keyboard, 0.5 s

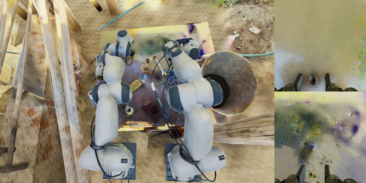R 274 1023 708, -6 79 61, 99 0 10, 35. L -143 1135 736, 1 100 10, 96 -4 27, 39. Camera 1150, -5 94 34, 100 6 0

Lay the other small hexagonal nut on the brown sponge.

L> x4
